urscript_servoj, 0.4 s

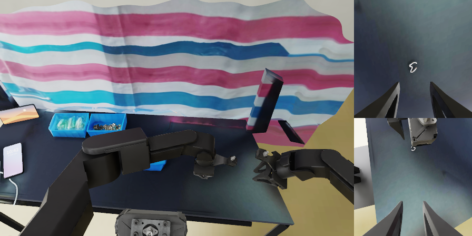R joints -55 68 73 -91 -56 51 28, 376 -297 125, 14 57 -81, 97 -24 0, 27. L joints 63 3 -87 63 59 -27 -75, 414 -131 55, -1 -10 -100, -100 9 0, 41. Camera 4 -29 883, 62 1 -79, 5 -100 3
servoj([-0.9517, 1.1930, 1.2791, -1.5815, -0.9822, 0.8918, 0.4916]) # right
rq_move(186) # right
servoj([1.0914, 0.0537, -1.5099, 1.0971, 1.0278, -0.4762, -1.3163]) # left
rq_move(150) # left

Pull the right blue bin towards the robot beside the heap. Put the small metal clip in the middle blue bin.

servoj([-0.9525, 1.2022, 1.2775, -1.5717, -0.9808, 0.8944, 0.4920]) # right
rq_move(183) # right
servoj([1.1022, 0.0728, -1.5829, 1.0611, 1.0438, -0.4718, -1.2541]) # left
rq_move(147) # left
